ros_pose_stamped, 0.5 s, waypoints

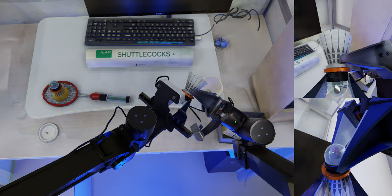R 324 -131 289, 52 80 29, -58 7 81, 33. L 309 -102 278, 64 -73 -23, -73 -68 10, 32. Camera 14 5 909, 43 -2 -90, -5 -100 -1
right_pose: {position: {x: 0.3240, y: -0.1311, z: 0.2888}, orientation: {x: 0.005, y: 0.594, z: 0.682, w: 0.428}}
right_gripper: {position: 0.0329}
left_pose: {position: {x: 0.3086, y: -0.1022, z: 0.2777}, orientation: {x: 0.732, y: -0.286, z: 0.550, w: 0.284}}
left_gripper: {position: 0.0319}

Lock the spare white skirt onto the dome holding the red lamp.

right_pose: {position: {x: 0.3261, y: -0.1334, z: 0.2913}, orientation: {x: 0.012, y: 0.592, z: 0.680, w: 0.433}}
right_gripper: {position: 0.0617}
left_pose: {position: {x: 0.3077, y: -0.1027, z: 0.2763}, orientation: {x: 0.731, y: -0.292, z: 0.547, w: 0.285}}
left_gripper: {position: 0.0000}
